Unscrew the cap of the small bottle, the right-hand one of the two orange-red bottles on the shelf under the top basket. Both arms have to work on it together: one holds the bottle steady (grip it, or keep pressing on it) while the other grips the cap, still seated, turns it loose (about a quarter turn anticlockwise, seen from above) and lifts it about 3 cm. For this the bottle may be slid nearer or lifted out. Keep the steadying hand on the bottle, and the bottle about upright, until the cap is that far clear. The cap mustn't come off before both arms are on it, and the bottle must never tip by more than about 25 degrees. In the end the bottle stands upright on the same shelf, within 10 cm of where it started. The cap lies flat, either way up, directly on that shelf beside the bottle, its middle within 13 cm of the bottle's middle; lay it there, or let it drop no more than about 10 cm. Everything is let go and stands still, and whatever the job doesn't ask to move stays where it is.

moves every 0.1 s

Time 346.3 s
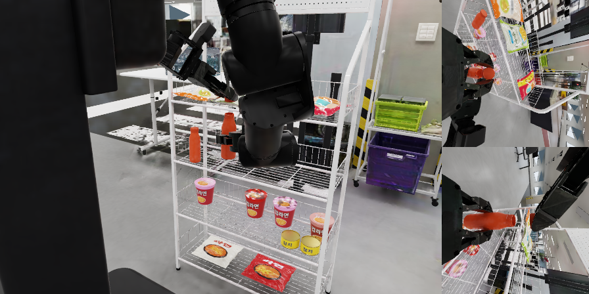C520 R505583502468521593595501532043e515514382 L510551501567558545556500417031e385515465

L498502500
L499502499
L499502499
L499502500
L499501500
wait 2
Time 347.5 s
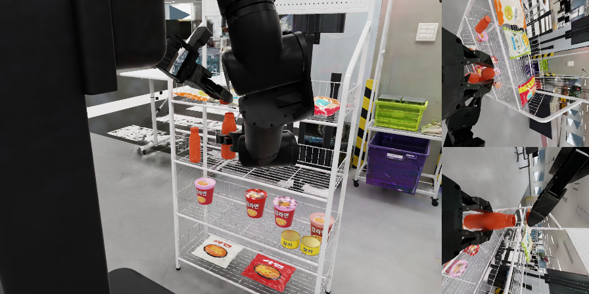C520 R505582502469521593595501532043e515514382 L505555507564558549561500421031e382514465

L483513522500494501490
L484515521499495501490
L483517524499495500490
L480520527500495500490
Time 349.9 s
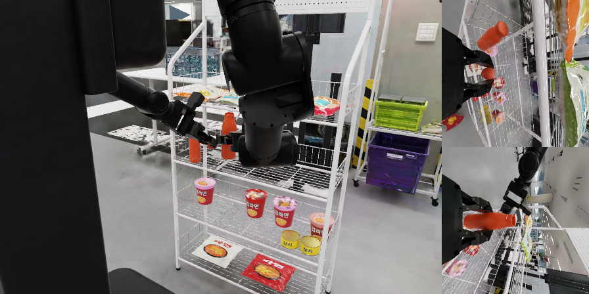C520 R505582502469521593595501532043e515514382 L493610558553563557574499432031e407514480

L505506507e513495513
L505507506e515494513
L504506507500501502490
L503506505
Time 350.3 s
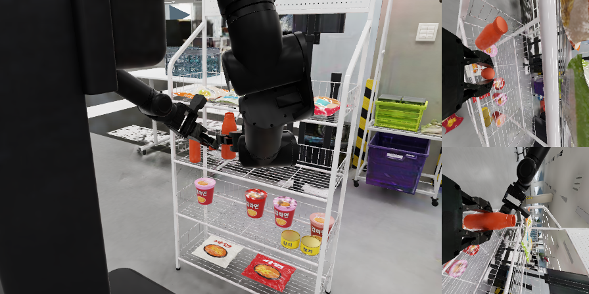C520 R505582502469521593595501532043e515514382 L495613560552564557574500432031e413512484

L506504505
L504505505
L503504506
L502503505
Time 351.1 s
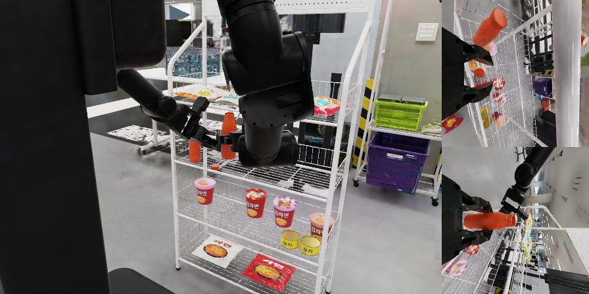C520 R505582502469521593595501532043e515514382 L497616562552564556573499432048e421510486

L500498502
L499499502
L498501501
hold
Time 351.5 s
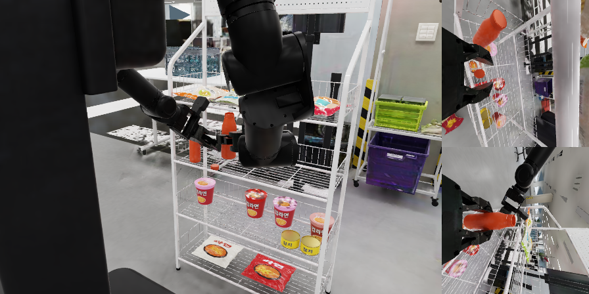C520 R505582502469521593595501532043e515514382 L496616562552564556573500432050e421510486

L502498500
L502498500
hold
L497502500
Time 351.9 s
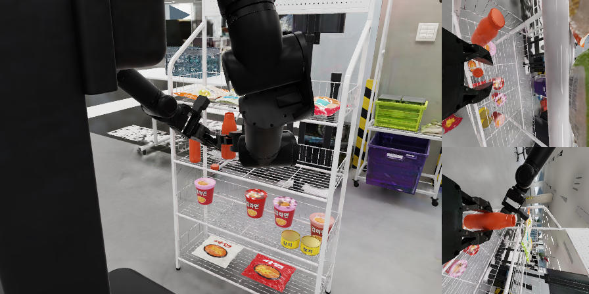C520 R505582502469521593595501532043e515514382 L497615562553564556573499432050e421510486

L498502500
hold
L502499500
L504497500
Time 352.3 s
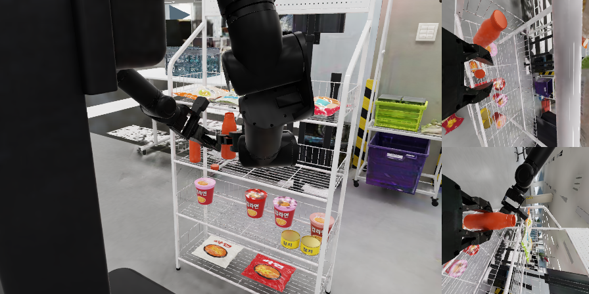C520 R505582502469521593595501532043e515514382 L496616562552564556574500432050e421510486

L503498500
hold
hold
hold
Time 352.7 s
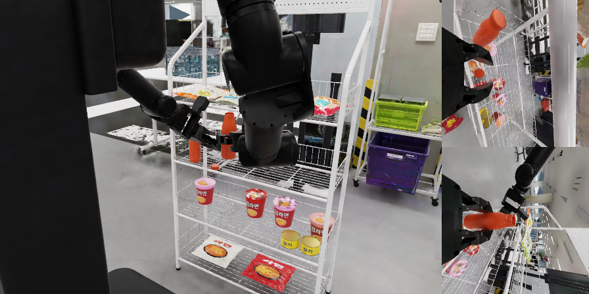C520 R505582502469521593595501532043e515514382 L497616562552564556574499432050e419510485

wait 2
L496492494501501499500
L490486488502502498500
L482479478503503497500
L481472471503504497500
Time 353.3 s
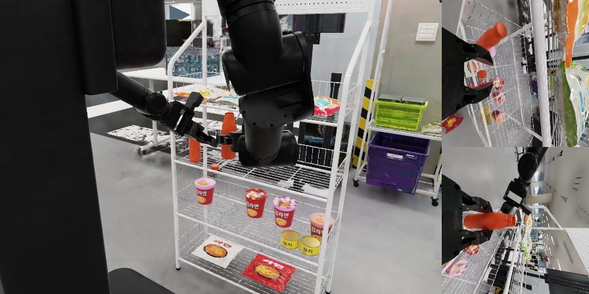C520 R505582502469521593595501532043e515514382 L491608557555561557572500431050e402513482

L481465464503506496505
L483461461503507496505
L489462457502509497505
L495462455501512498500
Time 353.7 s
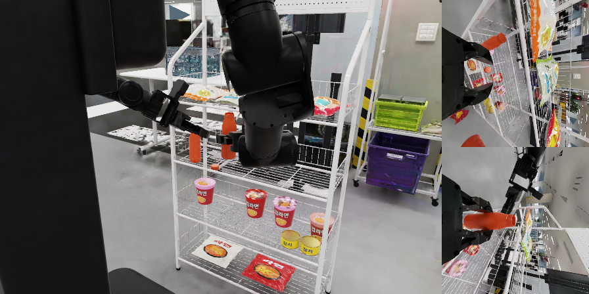C520 R505582502469521593595501532043e515514382 L485593542564556553564500423054e378510477

L503463453500514498500
L508464453500514499500
L512465453500515500500
L512466454500515500500
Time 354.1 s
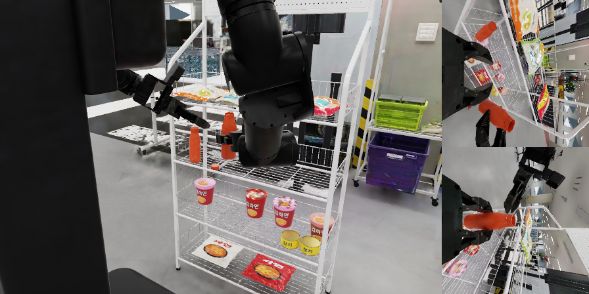C520 R505582502469521593595501532043e515514382 L488578524574555539547500412055e366504479

L512465454500515500500
L512466452499515500500
L517468454499515500500
L522470457500515500500
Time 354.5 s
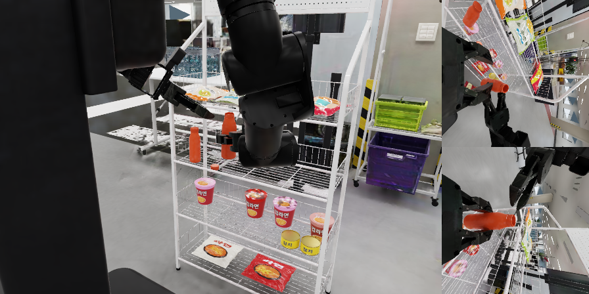C520 R505582502469521593595501532043e515514382 L495565506580555522527499404055e363500483

L526482472501509499500
L525495487501504500500
L521502492
L517502496500501500500
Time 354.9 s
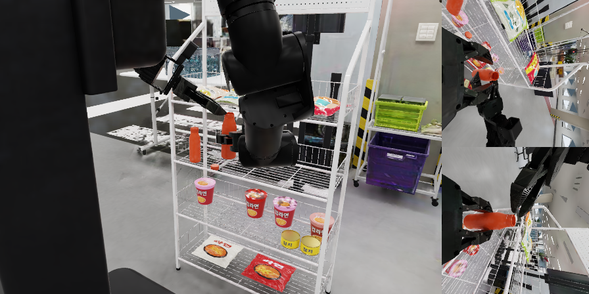C520 R505582502469521593595501532043e515514382 L504562499582555517521500402055e369504484

L510502497
L507504499
L508504500
L507504500
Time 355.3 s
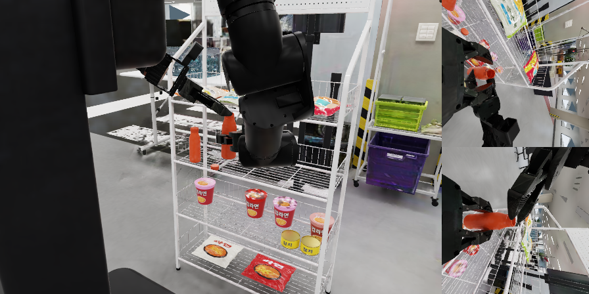C520 R505582502469521593595501532043e515514382 L508563499582554517520499402055e373505484

L506504500
L506504500
L506504499
L506504500
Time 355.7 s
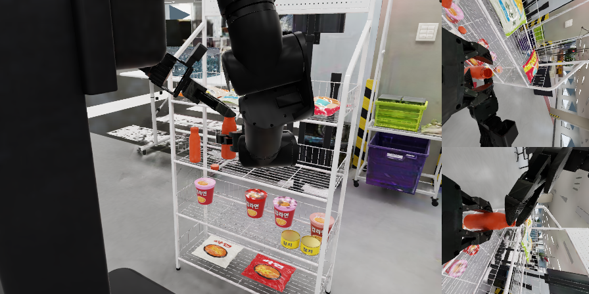C520 R505582502469521593595501532043e515514382 L511564499582554517520499402055e376507484

L503503500500501501460
L500502500500501501460
L499502500501500501460
L498502500500500501471
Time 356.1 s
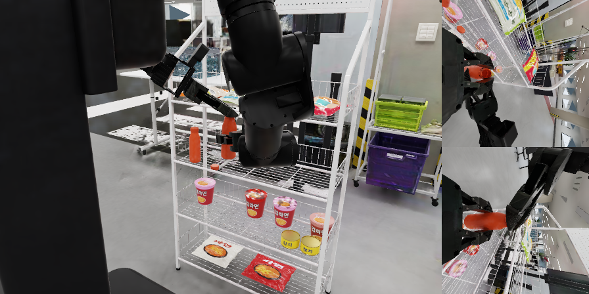C520 R505582502469521593595501532043e515514382 L512564499582555516520500402025e377507484

L498502500500500501476
L498502500500500500476
L498502500500500500476
L499502500
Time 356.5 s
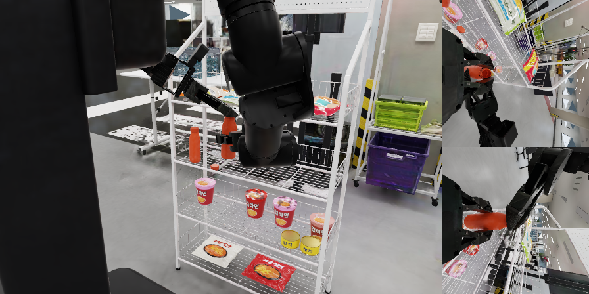C520 R505582502469521593595501532043e515514382 L512564499582554516520500402025e376507484

L499502500
L499502500
L499502500
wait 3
R500499500500500500540
R500499500500500500540
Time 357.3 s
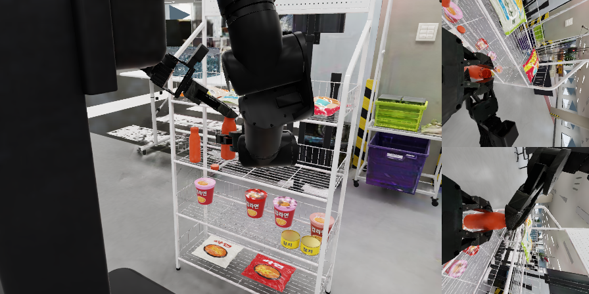C520 R505582503468520593595501532054e515514382 L511565499582555516520500402025e376507484

R501500500500500500539
R501504498499500499521 L505492500
R500503498500500500508 L505492501
R500502499 L503494501
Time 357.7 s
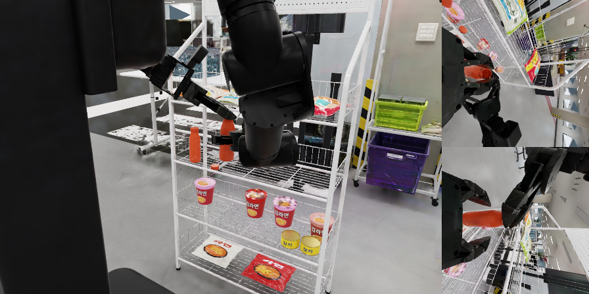C520 R506582502469520593595500532084e515514382 L511565498582555516520500402025e376507484

R500502499 L502496501
L502497501
hold
L497502510500497500490
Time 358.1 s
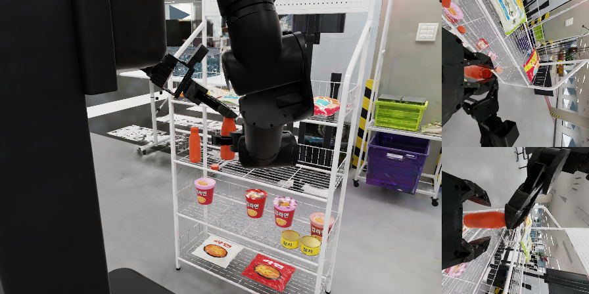C520 R506582502469520593595500532084e515514382 L512564499582555517520500402025e376507483

L493505519500493500490
L489510527500490501490
L487513529499489501490
L488511526499491500490
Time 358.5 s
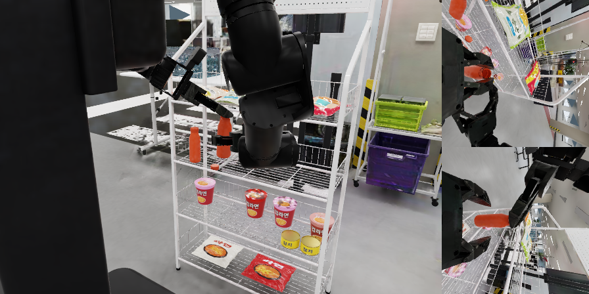C520 R506582502469520593595500532084e515514382 L508567510579555528533500406025e375508482

L486513524499491500490
L483516526499490500490
L480519527499489501490
L479519527499489501490
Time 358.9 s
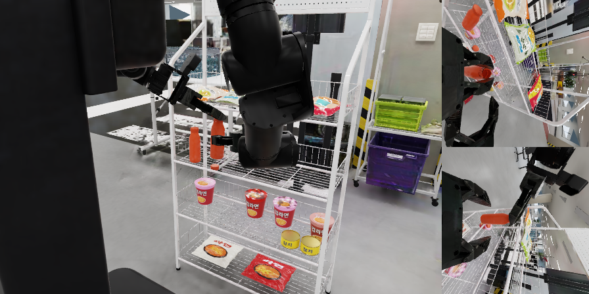C520 R506582502469520593595500532084e515514382 L502572520575555537545499411025e374508480

L480519525499490500490
L479520526499490500490
L478521526499490500490
L478520526499490501490
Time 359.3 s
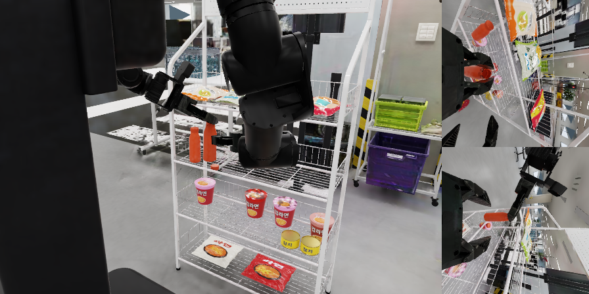C520 R506582502469520593595500532084e515514382 L494579533569554548559498419025e374509476

L478520525499490501490
L480519526500490500490e506506489
L479520526499490500490e508506489
L478520525499490500490
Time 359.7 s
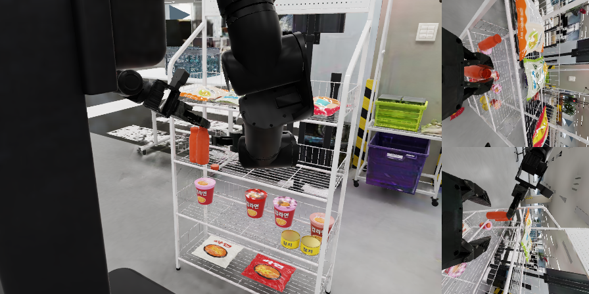C520 R506582502469520593595500532084e515514382 L486586544561554557569498428025e377511473

L483519529500490500490
L488518531499491501490
L491515534500491501490
L497511536500492500490
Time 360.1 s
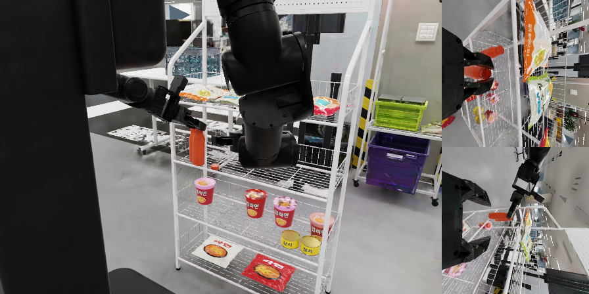C520 R506582502469520593595500532084e515514382 L482592556553555565578497438025e384513474

L503511533500494500490
L506507532500495500490
Re505499499 L503505522500497500490
Re505498499 L502507517500498500490
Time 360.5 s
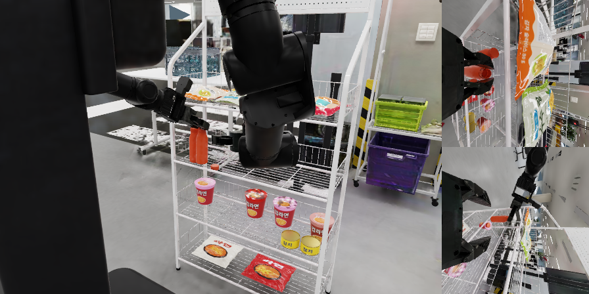C520 R506582503469520593595500532084e515514382 L484595567550554568582497443025e394514478

L502510515
L503509513500498501490
L502507511
L502506508
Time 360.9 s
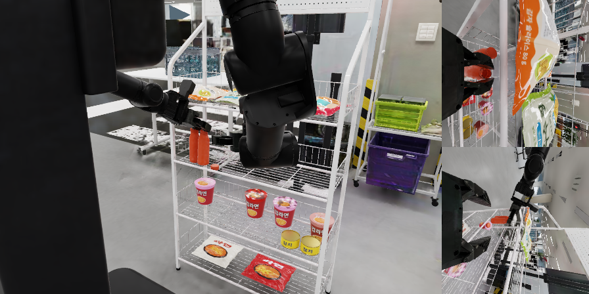C520 R506582502469520593595500532084e516514383 L485598572548555569583497444025e400514481

L500504506
L500505503
L500506501e504497508
L500508500e505497508
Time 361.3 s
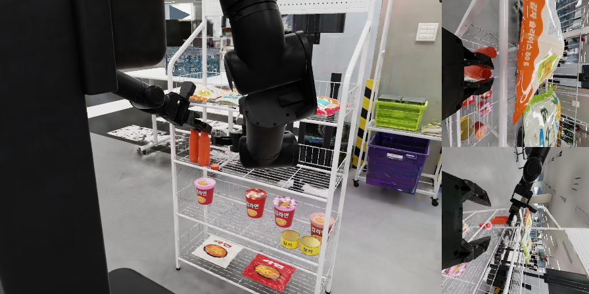C520 R505582502469520593595500532084e516514382 L486600573548554569583497445025e402513483

L499509501
L499508500
L498507497
L498507495
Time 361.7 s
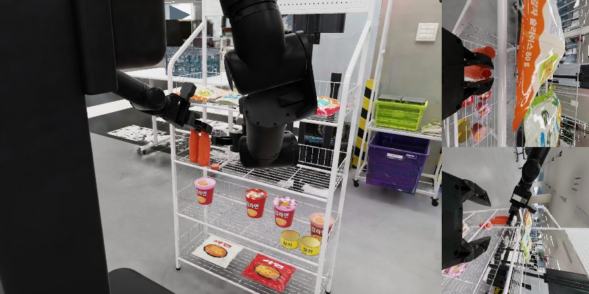C520 R506582502469520593595500532084e516514383 L486600574548553570583497445025e404513484

L498507495
L498507495
L497507495
L497507495
L497507495
L498506496
L498506496499500501532
L497506496499500501532
L498505496499500501528
L500499500500499500512
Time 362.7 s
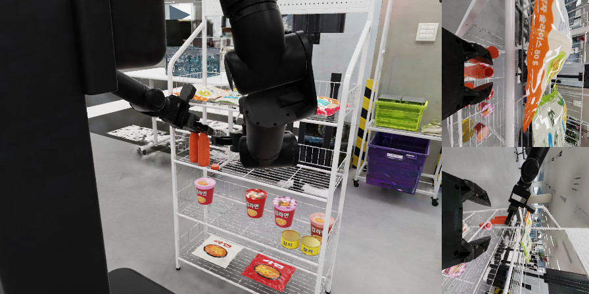C520 R506582502469520593595500532084e516514383 L485602573547555569583498445053e404513483

L500498501
hold
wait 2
L497496496
L494492491
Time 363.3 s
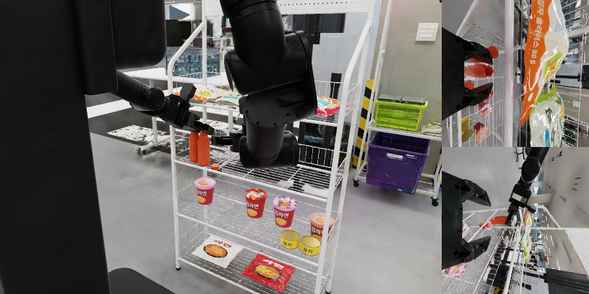C520 R506582502469520593595500532084e516514383 L485601572547555569584497445055e401513482

L487488484
L485483479
L483480474
L482477472
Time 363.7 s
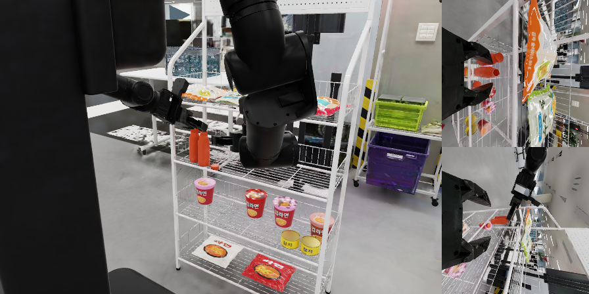C520 R506582502469520593595500532084e516514383 L478594563547555569584498446055e388513477

L483479474
L486482477
L493489488
L498497497
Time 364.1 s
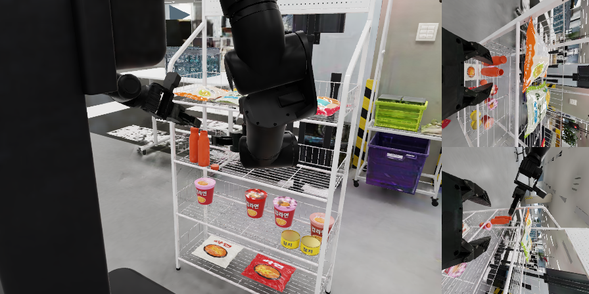C520 R506582502469520593595500532084e516514383 L474589555547555569584497445055e377511474

L499499502
L499499502
L499499502
L499500501
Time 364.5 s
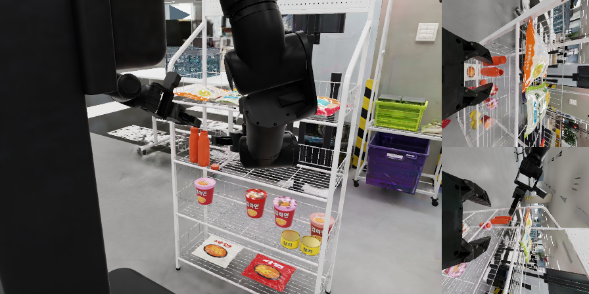C520 R506582502469520593595500532084e516514383 L474589555547555569584497445055e377511474

L499500501
hold
hold
hold
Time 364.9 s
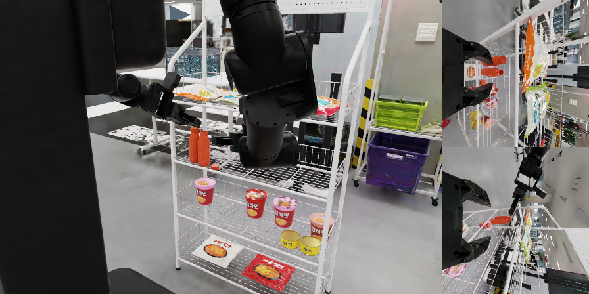C520 R506582502469520593595500532084e516514383 L474589555547555569584497445055e377511474

hold
hold
hold
hold
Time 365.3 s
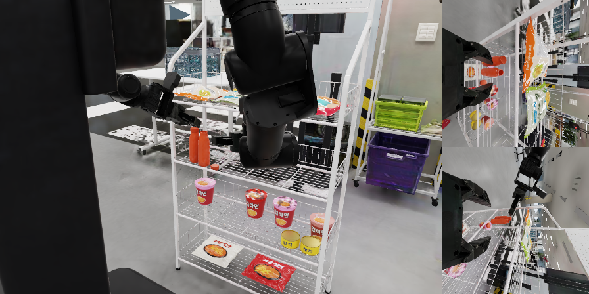C520 R506582502469520593595500532084e516514383 L474589555547555569584497445055e377511474

done
